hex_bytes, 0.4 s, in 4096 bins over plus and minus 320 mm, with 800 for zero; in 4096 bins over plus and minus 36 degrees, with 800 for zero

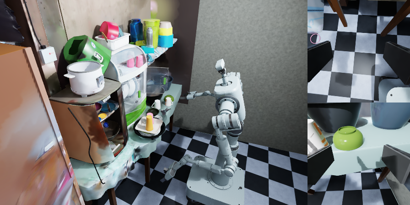R 364 1167 2049, -82 36 44, 48 1 88, 88. L 93 1450 1079, -47 86 19, 40 2 92, 88. Base. Camera 1238, 0 52 85, 100 0 0

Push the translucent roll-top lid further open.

E1991B54F842E4D7D400D800800800800800800015800800800
